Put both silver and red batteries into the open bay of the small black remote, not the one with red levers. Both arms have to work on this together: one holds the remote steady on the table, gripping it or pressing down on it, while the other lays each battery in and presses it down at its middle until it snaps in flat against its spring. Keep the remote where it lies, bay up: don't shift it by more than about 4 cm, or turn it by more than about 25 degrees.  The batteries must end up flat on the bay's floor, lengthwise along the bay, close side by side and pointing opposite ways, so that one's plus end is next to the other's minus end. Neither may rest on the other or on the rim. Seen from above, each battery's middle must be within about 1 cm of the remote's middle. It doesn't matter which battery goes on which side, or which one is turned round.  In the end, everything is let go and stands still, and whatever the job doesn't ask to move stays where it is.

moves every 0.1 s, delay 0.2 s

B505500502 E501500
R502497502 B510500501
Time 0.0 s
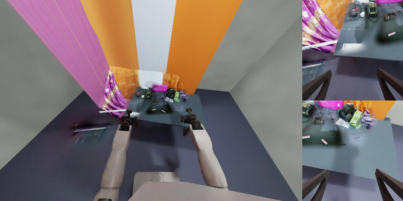C549 R586685359507563578599488501089e577654209 L447689358496564577599512495089e451654208 E500549

R502497503 B515501500
R502498502 B518501500
R502498502 B519501500
R501499502 B519501500
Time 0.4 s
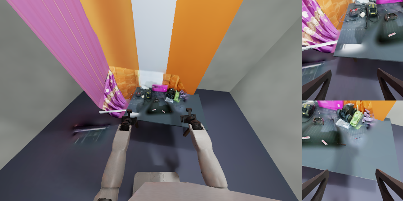C549 R587685360507563578599488501089e577654210 L448689360496564577599512495089e452654210 E500549

R502498502 B519501500
R502498502 B520502500
R502499502 B520502500
R501499502 B520502500
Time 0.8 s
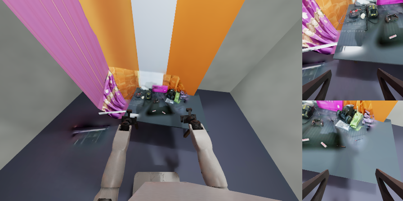C549 R586686362506563578599488502089e578656212 L448690361495564577599512496089e452656211 E500549

R501498502 B520502500
R502498502 B520502500
R502498502 B519502500
R502499501 B519502500
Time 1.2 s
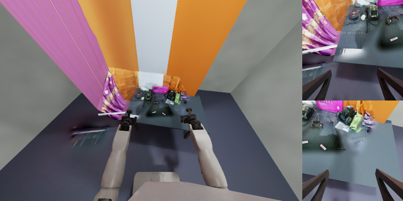C548 R588686362506563578599488502089e581656212 L449690360495564576599512497089e455656210 E500549

R502499501 B519502500
R502499502 B520503501
R502498502 B520503500
R501498502 B520503500
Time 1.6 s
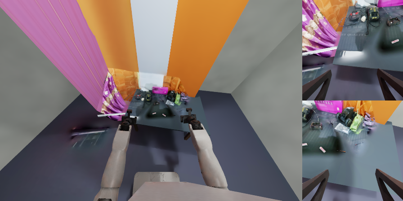C548 R587684370505563578599488503089e581654219 L449688366494564576599512497089e456654216 E500549

R501498502 B520502500
R502498502 B519502500
R502498502 B519502500
R501499501 B519502500
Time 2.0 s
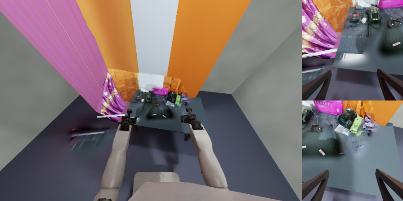C548 R586683358507563578599488501089e577653208 L447687358496564577599512495089e451653207 E500549

B520502500
B520502500
B520502500
B520502500
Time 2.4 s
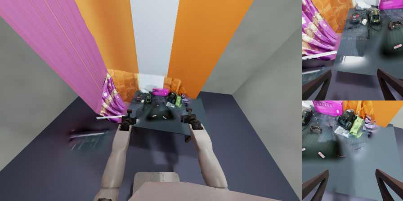C549 R586684363506563578599488502089e578653212 L447688361495564576599512496089e453654211 E500549

B520503500
B520503500
B520503500
B519502500
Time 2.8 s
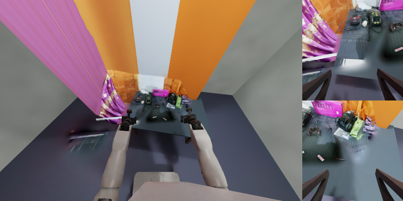C548 R583684365506563578599488503089e576653215 L444688363494564576599512497089e451653212 E500549

B519502500
B519502500
B520502500
B520502500
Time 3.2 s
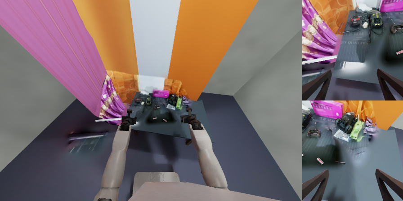C549 R586684364506563578599488503089e579653213 L448688361494564576599512497089e454653211 E500549

B520502500
B520502500
B520503500
B520503500
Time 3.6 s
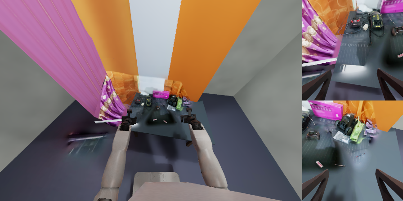C548 R587685359506563578599488501089e578654209 L448689358495564577599512496089e452654208 E500549

B519503500
B519502500
B519502500
B519502500
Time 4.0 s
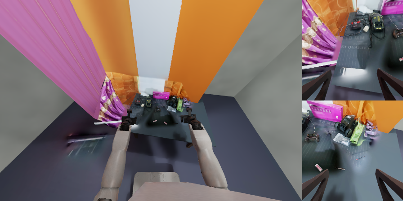C548 R587687361506563578599488502089e579656210 L449691359495564576599512496089e454656209 E500549

B520502500
B520502500
B520502500
B520502500
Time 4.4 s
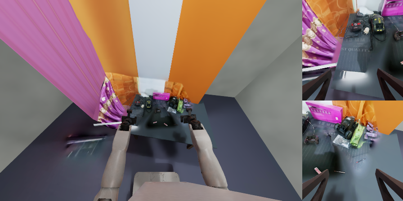C548 R586685361507563578599488500089e575654211 L447689361496564577599512495089e450654211 E500549

B520502500
B520503500
B519503500
B519503500
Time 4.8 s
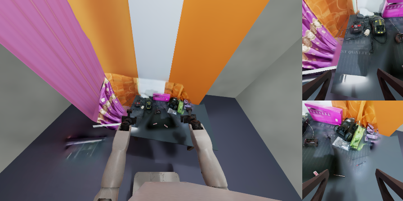C549 R587687360507563578599488501089e578656210 L448691360496564577599512495089e452656209 E500549

B519502500
B520502500
B520502500
B520502500
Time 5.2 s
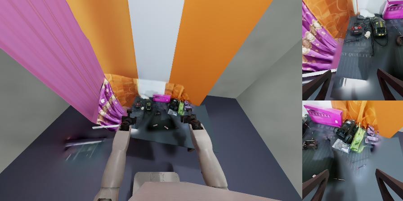C549 R589686362506563578599488502089e581655211 L451690360495564576599512496089e456655210 E500549

B520502500
B520502500
B519502500
B519503500
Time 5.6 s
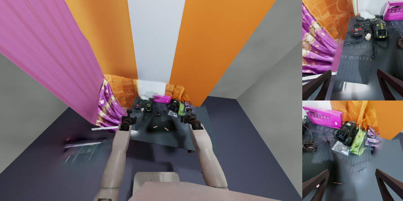C549 R586685365506563578599488501089e577654214 L447689364495564577599512496089e451654213 E500549

B519503500
B519503500
B520502500
B520502500
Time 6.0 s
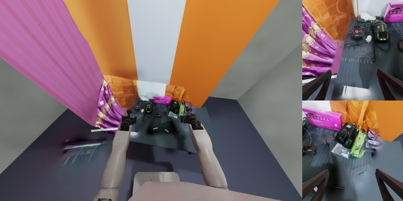C548 R587681367506563578599488502089e579650216 L448685365495564577599512496089e453650215 E500549

B520502500
B520502500
B520502500
B520502500
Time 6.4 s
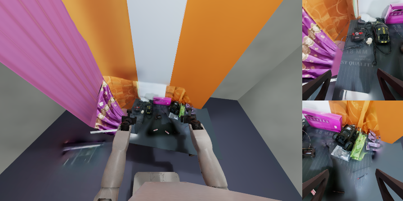C549 R586687364506563578599488502089e578656213 L448691362495564576599512496089e453657211 E500549

B519502500
B519502500
B519502500
B519503500
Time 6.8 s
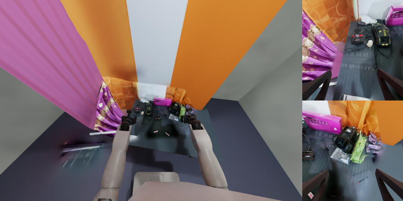C548 R587685361507563578599488501089e577654210 L448689361496564577599512495089e452654210 E500549

B520503500
B520503500
B520502500
B520502500
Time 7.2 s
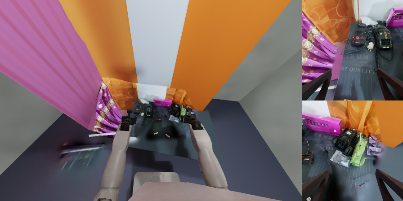C548 R588685362507563578599488501089e578654212 L449689362496564577599512495089e453654211 E500549

B520502500
B519502500
B519502500
B519502500
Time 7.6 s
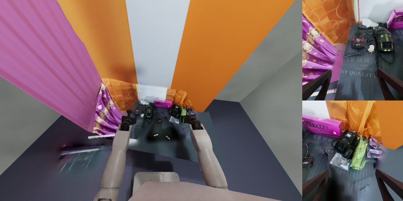C549 R587685364507563578599488501089e578654213 L448689363496564577599512495089e452654213 E500549

B520502500
B520503500
B520503500
B520503500
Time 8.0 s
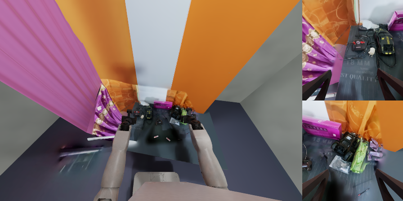C549 R587686362507563578599488501089e578655211 L448690361496564577599512495089e452655210 E500549

B520502500
B520502500
B520502500
B519502500
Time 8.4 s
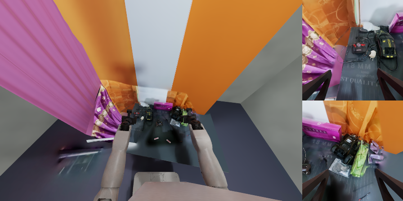C549 R587686360506563578599488502089e578656209 L448690358495564577599512496089e453656208 E500549

B519502500
B519502500
B519502500
B520502500
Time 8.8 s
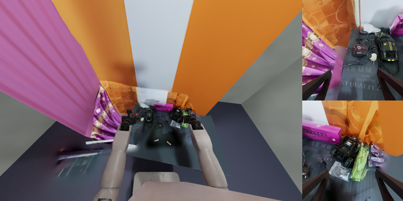C549 R587686360507563578599488501089e577656209 L449690360496564577599512495089e452656210 E500549

B520503500
B520503500
B520503500
B520502500
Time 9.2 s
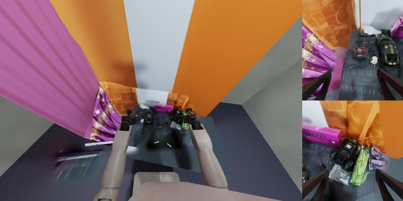C549 R591685362507563578599488501089e582654211 L452689361495564577599512496089e456654211 E500549

B520502500
B519502500
B514502500
B509502500
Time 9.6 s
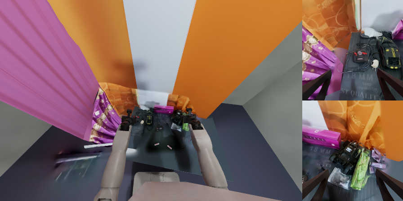C549 R586688362506563578599488502089e577658211 L447692360495564577599512496089e452658210 E500549

B505502500
hold
hold
hold
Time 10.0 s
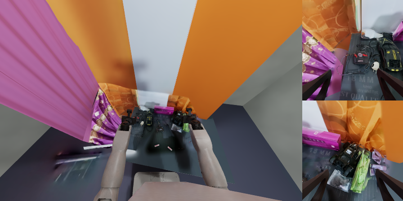C549 R588683363506563578599488502089e579652212 L449687362495564577599512496089e454652211 E500549

hold
R496503497499497499460 L502502498502503502460
R491507493498494498460 L505505497503506504460
R483511488497489497468 L509510493505511506460
R484515484496486496488 L507513490506513508460
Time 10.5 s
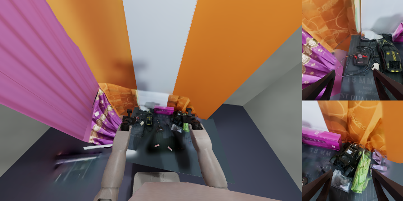C549 R586683363505563578599488504065e580652212 L450686362496562578599513494064e453652211 E500549

R479521478495481495500 L507518486508517512468
R475523475494479493500 L510521485510521514485
R473525473493477492500 L512523483511523515500
R472525473493475493500 L510523483511523515506
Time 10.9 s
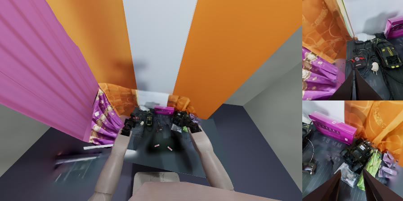C549 R576689356490568573595485527042e591650209 L456690359507552585593528476002e442650206 E500549

R473524473494475493500 L511523484511524515506
R475525474494476492500 L512522485512524516505
R473523476494475492500 L511521486512523516505
R471522477494475493500 L512520486512523515505
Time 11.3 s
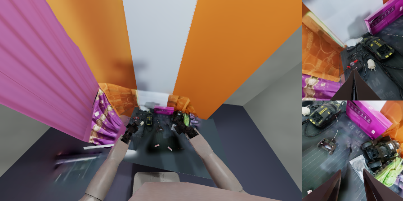C549 R561701343472576559577482561042e606646208 L464698353528540587572552454001e428646203 E500549

R473521479495476493500 L512517490513523515505
R474522479495476493500 L511517491513523515500
R472522479494475493500 L511518490513524515500
R471522479494475493500 L512517490513524515500
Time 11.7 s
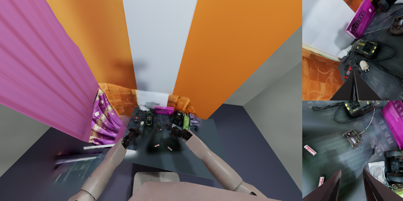C549 R546711331461584538549483586042e615642216 L471707345549533581540574446002e418643207 E500549

R471521482495476493500 L511517491513523515500
R470521482495476494500 L512517492513523514500
R471520484495478495500 L511515493512521513500
R473519486496481495500 L510513495511519512500
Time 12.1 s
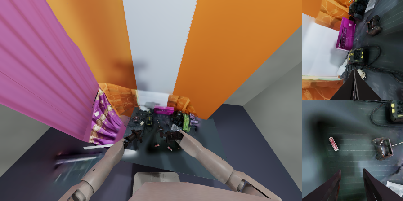C549 R534722319460590515512489599042e616641227 L478715339569531566504588453002e414640215 E500549

R473516489497484496500 L508511496509517510500
R476516489497485497500 L508510497508515509500
R482514491497488498500 L506507498507512508500
R485511494498491498500 L505506498506510507500
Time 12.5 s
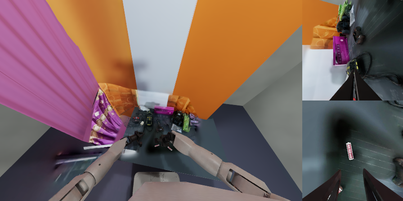C549 R524730311465594498485496599042e611641236 L484722335579535550479593469002e412639223 E500549

R488508496498493498500 L504504498505507504500
R490507496498494499500 L502503500503505503500
R493503498499496500500 L501502500502503502500
R496502499 L500501501501502502500
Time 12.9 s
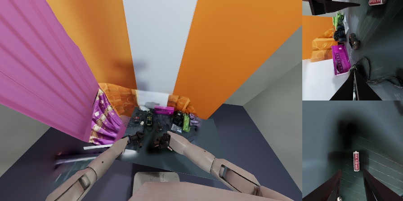C549 R519735308468594491473500596042e606642240 L487724333583538542468592480002e412638228 E500549

R499501499
hold
hold
hold
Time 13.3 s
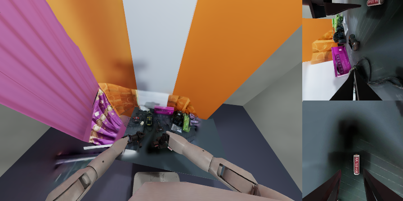C549 R518736307468594490471501596042e605642242 L487725333583539540466592482002e412638229 E500549

hold
R497504501
R495507504500499499500
R494511505
R494510506
R496508505
R498508503
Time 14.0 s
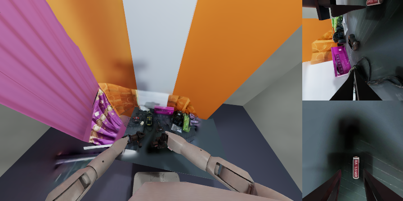C549 R517739308470595489470502595042e602642243 L487725333583539540466592482002e412638229 E500549

R498507502
R498507502
R498506502
R499506501501499500491
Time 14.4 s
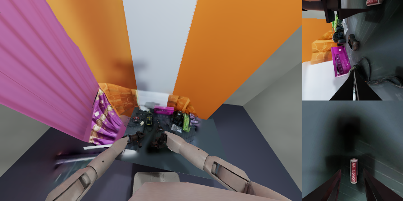C549 R516743309470595489470502595042e599643243 L487725333583539540466592482002e412638229 E500549

R499506502501499500491
R499503501500500500470
R499501501500501500476
R499499502500500500488
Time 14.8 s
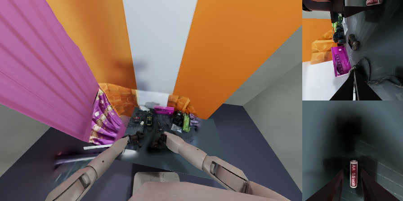C549 R516745309470595489469502595026e598643244 L487725333583539540466592482002e412638229 E500549

R499499502501500500495
R499499502501500500495
R499500501500501500495
hold
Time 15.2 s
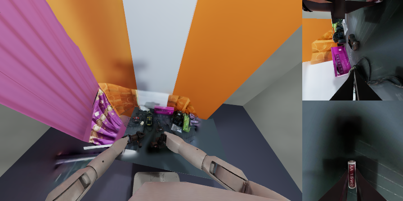C549 R516745309470595489469501595014e597643244 L487725333583539540466592482002e412638229 E500549

hold
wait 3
R501494503 L504501501500498500500
R502488506501501499490 L507501502500497500500
R504480511502502498490 L514502503500494499500
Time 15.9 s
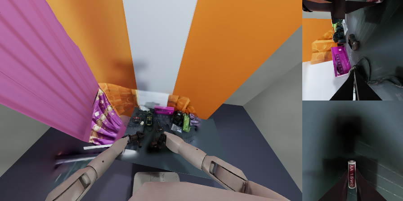C549 R516745309470595489469501595014e597643244 L487725333583539540465592482002e412638229 E500549

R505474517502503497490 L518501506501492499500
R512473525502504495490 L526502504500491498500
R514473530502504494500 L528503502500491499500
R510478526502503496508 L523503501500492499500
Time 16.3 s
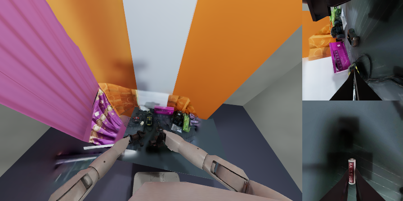C549 R514737312472595491472501596006e599642245 L489726336578540548465592480002e415640228 E500549

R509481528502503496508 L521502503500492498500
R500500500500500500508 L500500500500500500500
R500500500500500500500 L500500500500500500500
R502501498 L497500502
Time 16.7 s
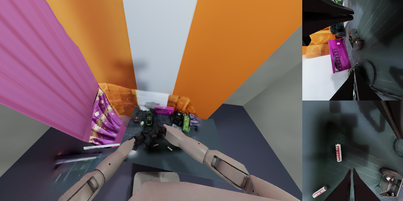C549 R517729323477597495476499597005e600640250 L498727337573539556468592477002e421643225 E500549

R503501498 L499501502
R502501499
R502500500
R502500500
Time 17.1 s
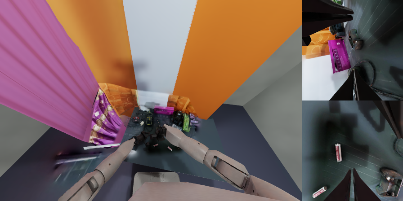C549 R517730322477597494476500597005e600640250 L497727337573540556468592477002e421643225 E500549

R501503496499499501537 L496499499500502499500
R500506492499498502537 L492498499500504499500
R500509487499497503524 L485498499500506500500
R499510484498496503506 L482498501500507500500
R499511483498496503500 L481498502500506501500
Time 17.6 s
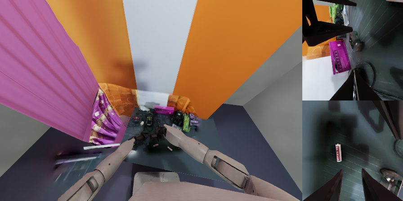C549 R517730321475597494474499597039e600640250 L497727336576539553469592477002e420643226 E500549

R501509487499497502500 L486498502500505501500
R502507491499498501500 L491498500500505500500
R502506492499498501500 L493498500500504499500
R501505493 L493499501500503500500
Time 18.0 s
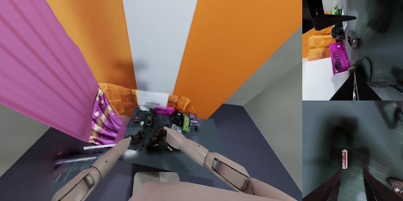C549 R515733316472596491469500595042e600641247 L490726336579539546466592480002e416640229 E500549

R501505493499499502500 L494499500500503500500
R501506491499498502500 L493499499500503500500
R503505494 L493499501
R503504496 L495499501500502500500
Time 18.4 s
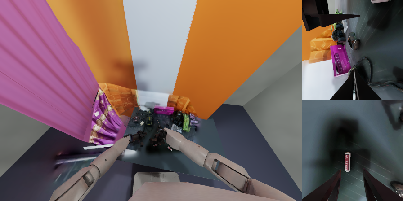C549 R515735314470595490467500595042e600642247 L489726336582539542466592481002e415639231 E500549

R503503497 L498499500
R503502498
R503502498
R503502498
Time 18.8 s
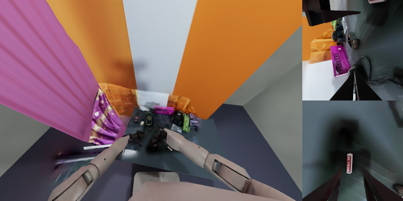C549 R515736313469595489467500594042e600642246 L487726336583539541466592482002e414639232 E500549

R503502498
R502501499
hold
hold
hold
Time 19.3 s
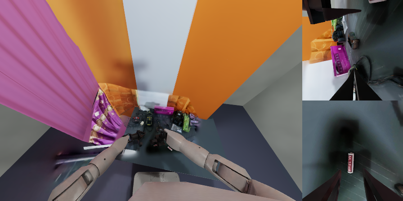C549 R515736312470595489467500594042e601642246 L487725336583539541466592482002e414638232 E500549

R499503499499501501500
R497507497499502501500
R496512496499503500500
R496513495500503500500
R493509497
R494506498500502501500
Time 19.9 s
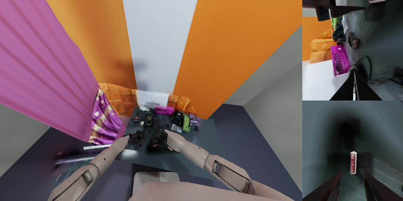C549 R517740311470595489469501595042e600642245 L487725336583539541466592482002e414638232 E500549

R496506501
R497506502
R497505501
R497505500500501501491
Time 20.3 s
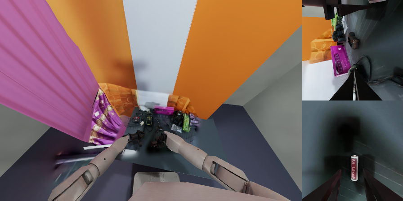C549 R516743310469595490471501596042e598643244 L487725336583539541466592482002e414638232 E500549

R497505501500501501491
R497503500499500500470
R497500500499500500476
R496499504501501501488
